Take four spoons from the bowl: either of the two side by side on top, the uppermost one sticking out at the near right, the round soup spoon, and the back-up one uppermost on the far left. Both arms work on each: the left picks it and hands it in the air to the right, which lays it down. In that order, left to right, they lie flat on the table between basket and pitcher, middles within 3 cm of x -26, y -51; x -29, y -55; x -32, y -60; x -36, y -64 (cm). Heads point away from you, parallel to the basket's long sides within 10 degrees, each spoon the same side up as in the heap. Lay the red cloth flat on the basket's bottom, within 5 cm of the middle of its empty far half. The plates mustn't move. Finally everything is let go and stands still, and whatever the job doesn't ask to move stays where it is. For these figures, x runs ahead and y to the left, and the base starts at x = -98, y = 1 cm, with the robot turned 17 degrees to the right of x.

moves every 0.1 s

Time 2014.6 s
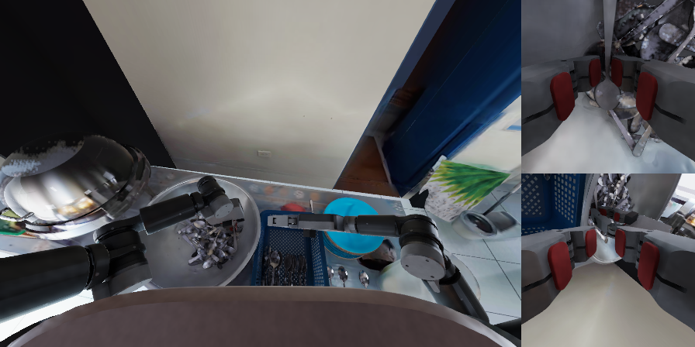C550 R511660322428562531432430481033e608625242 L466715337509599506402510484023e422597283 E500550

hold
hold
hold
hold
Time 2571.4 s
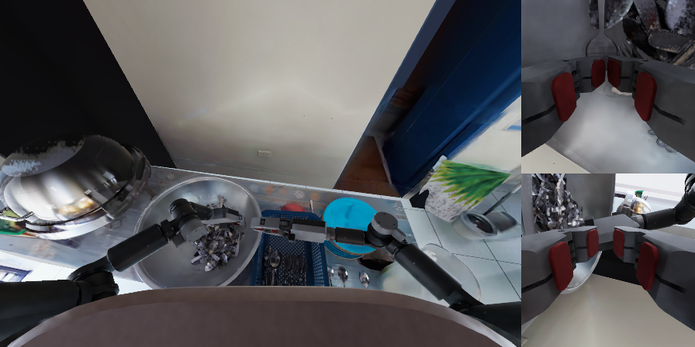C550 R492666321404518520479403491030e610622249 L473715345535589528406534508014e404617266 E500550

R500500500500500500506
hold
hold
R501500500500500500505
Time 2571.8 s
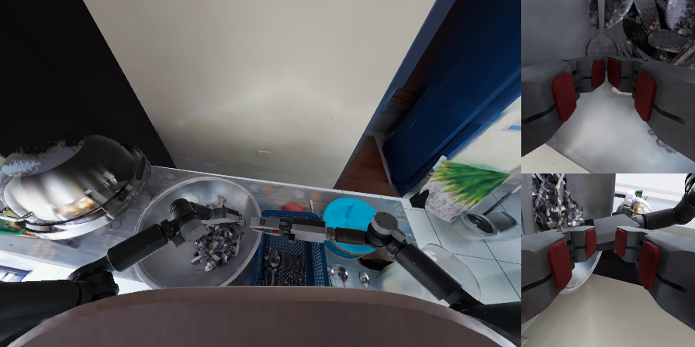C550 R492666321404519520479403491032e610622249 L473715345535589528406534508014e404617266 E500550

hold
hold
R500500500500500500506
hold
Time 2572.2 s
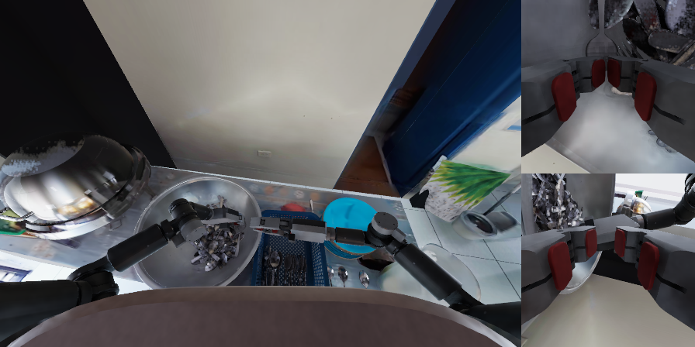C550 R492666321404518520479403491028e610622249 L473715345535589528406534508014e404617266 E500550

hold
hold
hold
hold
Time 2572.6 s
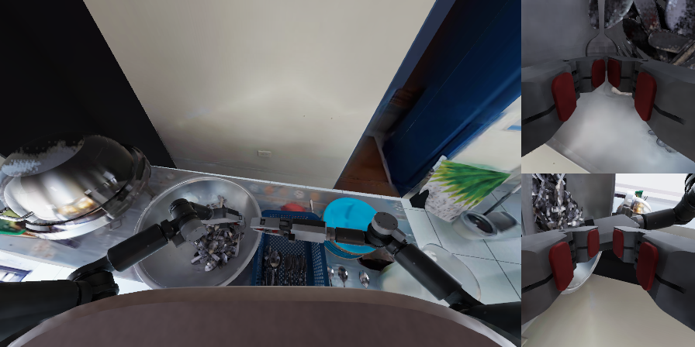C550 R492666321404518520479403491028e610622249 L473715345535589528406534508014e404617266 E500550

hold
hold
hold
hold
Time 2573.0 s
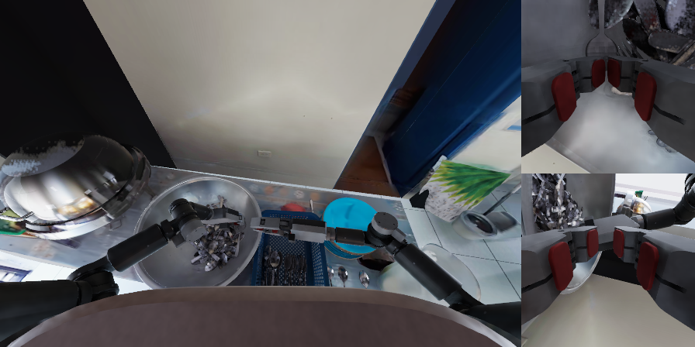C550 R492666321404518520479403491027e610622249 L473715345535589528406534508014e404617266 E500550

R500500500500500500505
hold
hold
R500500501500500500507
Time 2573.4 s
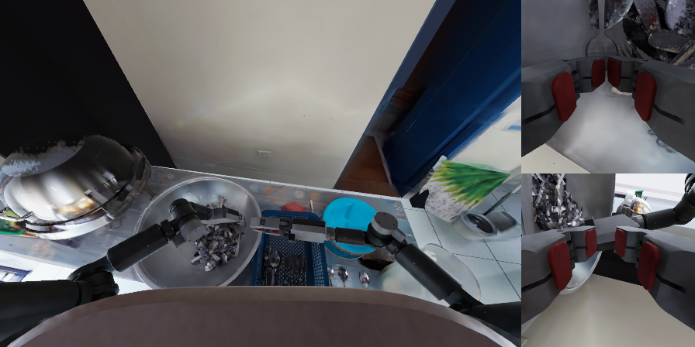C550 R492666321404519520479403491032e610622249 L473715345535589528406534508014e404617266 E500550

hold
hold
R501500500500500500505
hold
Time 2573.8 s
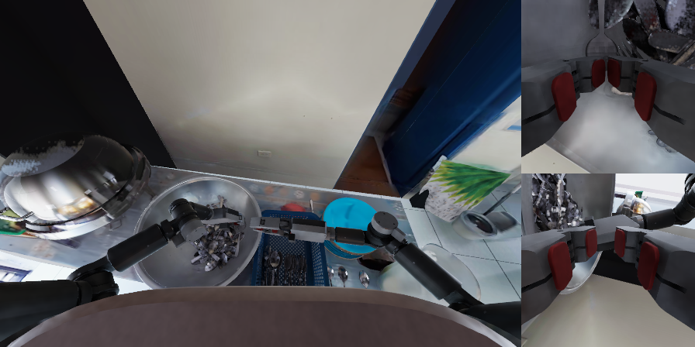C550 R492666321404519520479403491028e610622250 L473715345535589528406534508014e404617266 E500550

hold
R500500500500500500506
hold
hold
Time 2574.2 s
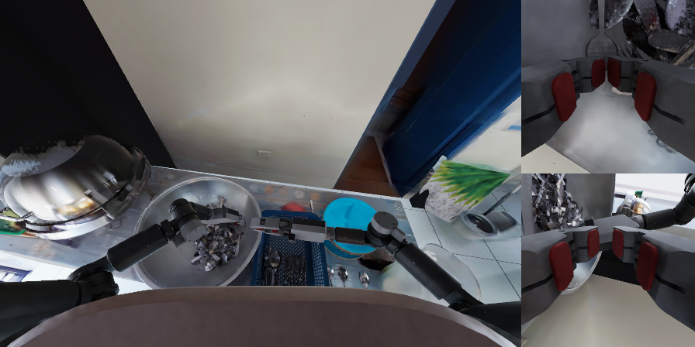C550 R492666321404519520479403491029e610622250 L473715345535589528406534508014e404617266 E500550

hold
hold
hold
hold
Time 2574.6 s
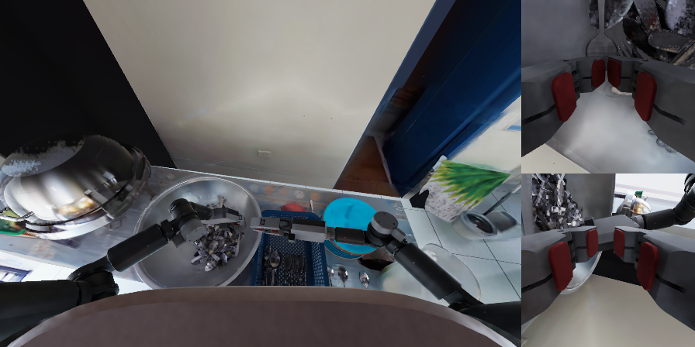C550 R492666321404519520479403491028e610622250 L473715345535589528406534508014e404617266 E500550

R500500500500500500505
hold
hold
R501501500500500500506
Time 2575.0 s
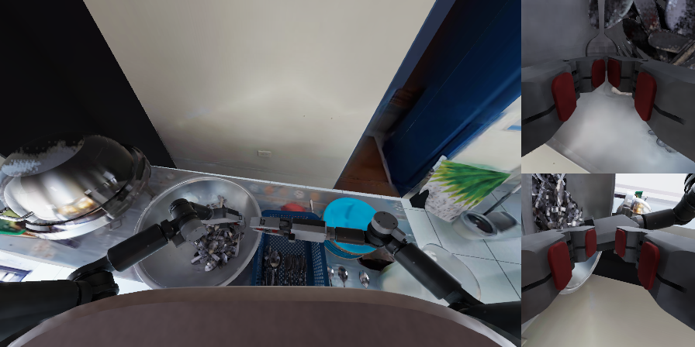C550 R492666321404519520479403491032e610622250 L473715345535589528406534508014e404617266 E500550

hold
hold
R500500500500500500507
hold
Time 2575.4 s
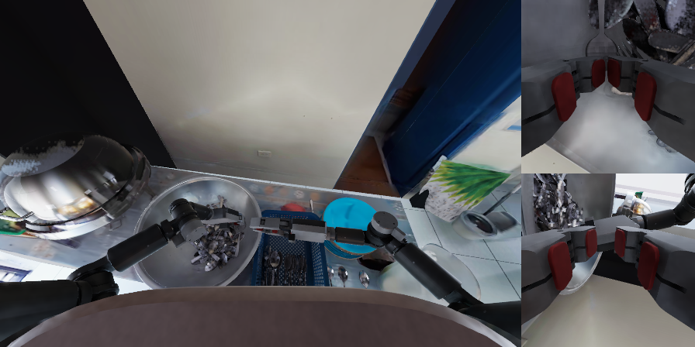C550 R492666321404519520479403491028e610622250 L473715345535589528406534508014e404617266 E500550

hold
R500500500500500500505
hold
hold
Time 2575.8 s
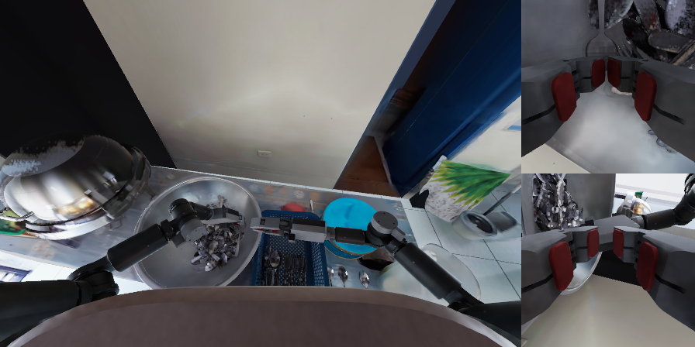C550 R492666321404519520479403491027e610622250 L473715345535589528406534508014e404617266 E500550

L500500501
R500500500500500500505
L500500502
hold
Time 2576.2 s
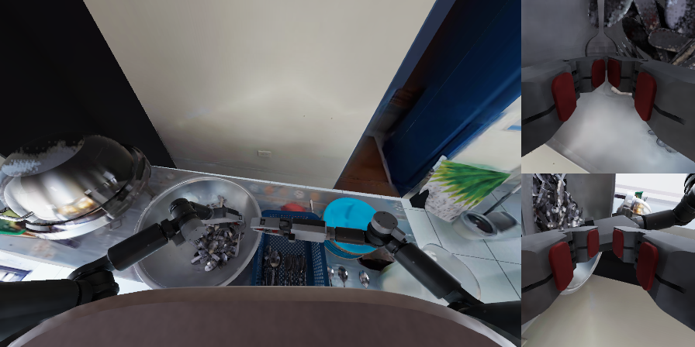C550 R492666321404519520479403491029e610622250 L473715346535589528406534508014e404616266 E500550

R501500500500501500506 L501500501
L501500502
hold
R500500501500500500507
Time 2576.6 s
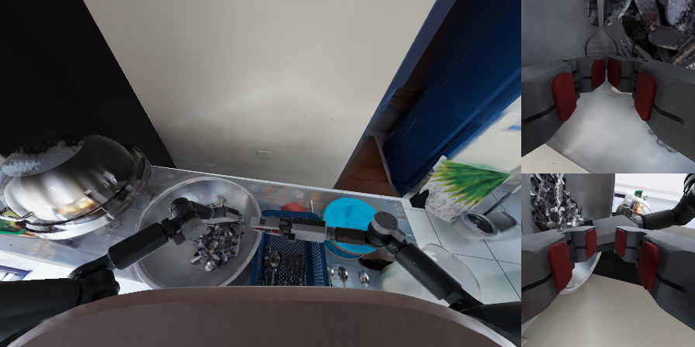C550 R492666322404519520479403491031e610622249 L473715346535589528406534508014e404616267 E500550

L500500502
hold
R500500500500500500507 L501499501
L501499501
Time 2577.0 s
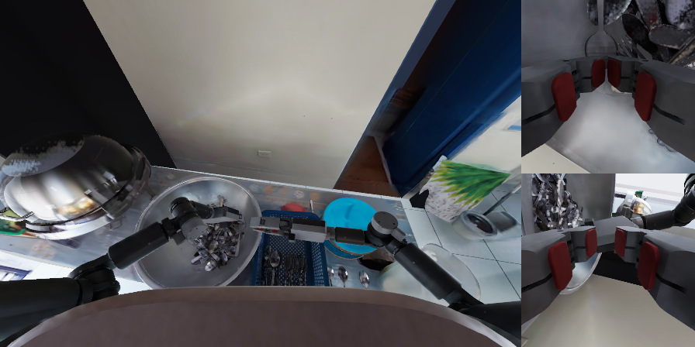C550 R492666322404519520479403491032e610622250 L473715347535589528406534508014e404616267 E500550

L501501502
R501500500500500500505 L501503503
L501501503
L501499502
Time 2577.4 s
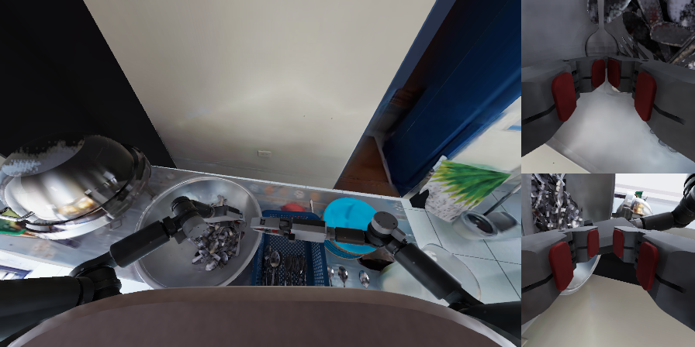C550 R492666321404519520479403491028e610622250 L473715348535589528406534508014e405615268 E500550

L500499501
hold
L500499502
hold
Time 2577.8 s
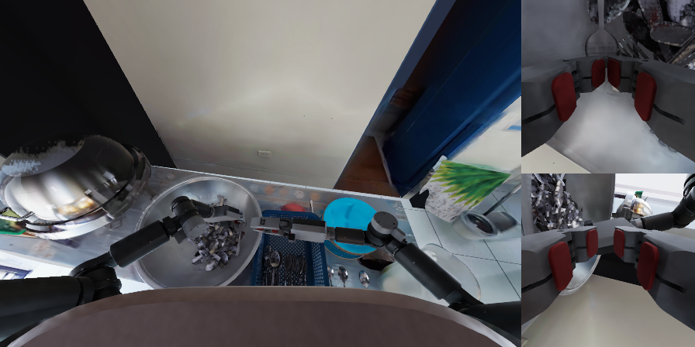C550 R492666321404519520479403491031e610622250 L473715348535589528406534508014e405615268 E500550

R500500500500500500505
L501501500
hold
R500501500500500500505
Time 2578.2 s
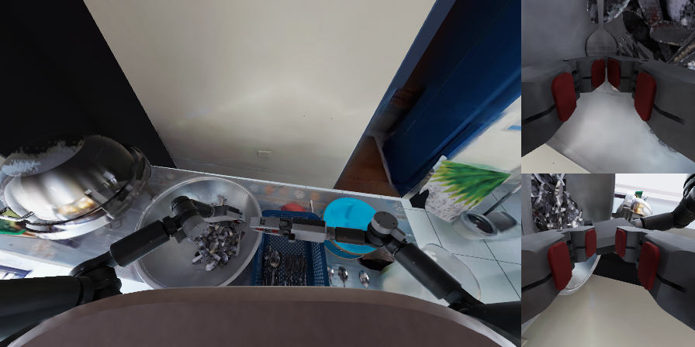C550 R492666321404519520479403491032e610622250 L473715348535589528406534508014e405615268 E500550

hold
hold
R500500500500500500506
hold
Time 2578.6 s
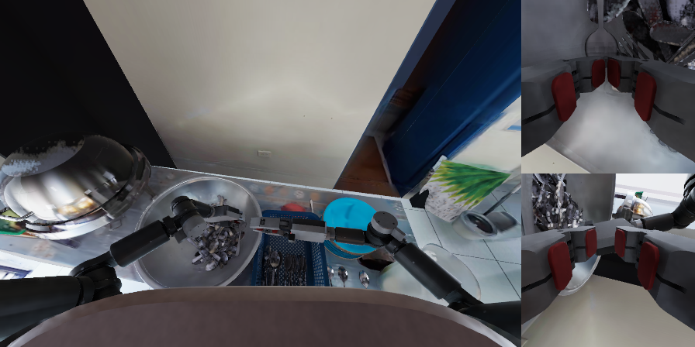C550 R492666321404519520479403491028e610622250 L473715348535589528406534508014e405615268 E500550

hold
R501500500500500500505
hold
hold
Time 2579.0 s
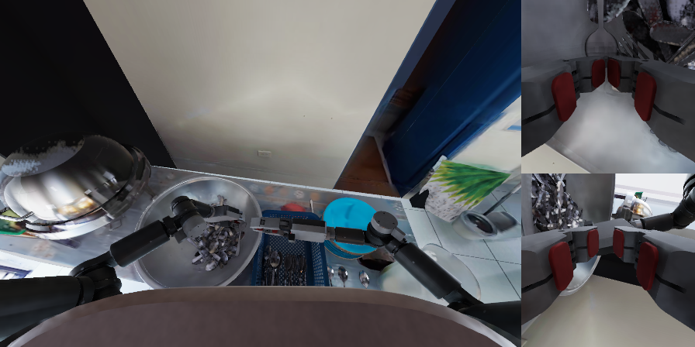C550 R492666321404519520479403491027e610622250 L473715348535589528406534508014e405615268 E500550

hold
R500500500500501500505
hold
hold
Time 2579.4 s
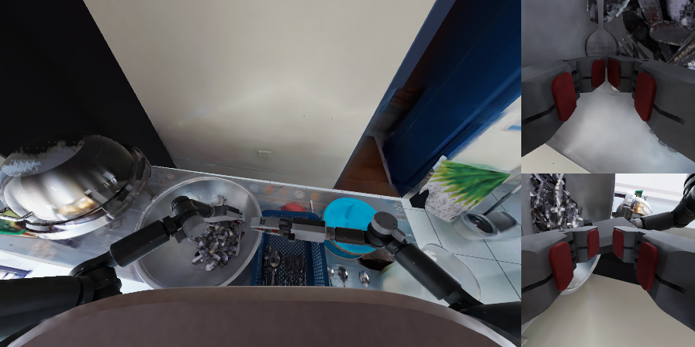C550 R492666322404518520479403491029e610622249 L473715348535589528406534508014e405615268 E500550

R501500500500500500506
hold
hold
hold
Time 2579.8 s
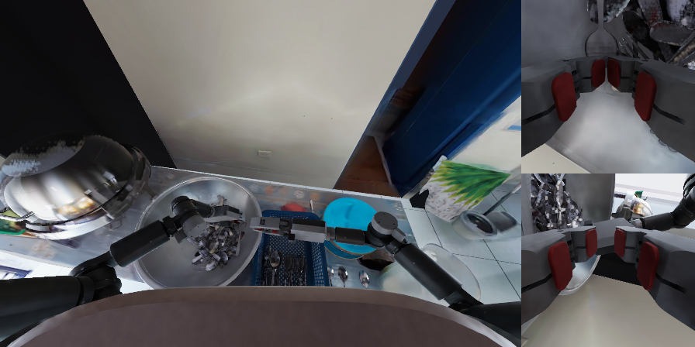C550 R492666321404519520479403491031e610622249 L473715348535589528406534508014e405615268 E500550

hold
hold
hold
R500500500500500500505
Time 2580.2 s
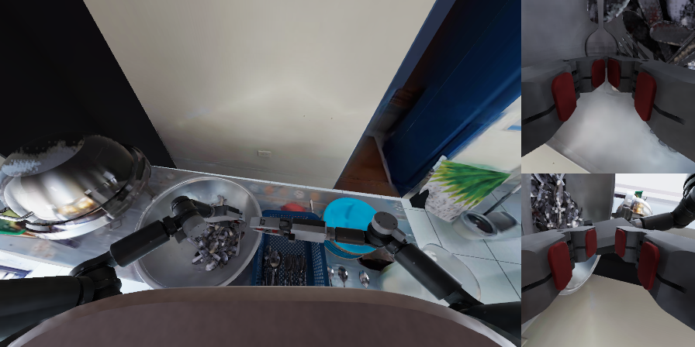C550 R492666321404519520479403491031e610622249 L473715348535589528406534508014e405615268 E500550

hold
hold
R500500500500500500506
hold
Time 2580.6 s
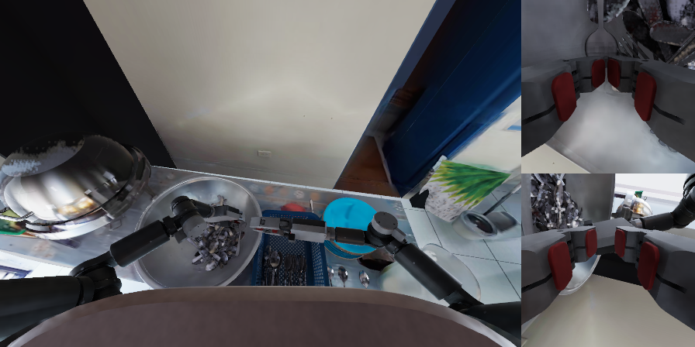C550 R492666321404519520479403491028e610622249 L473715348535589528406534508014e405615268 E500550

hold
R500500500500500500505
hold
hold
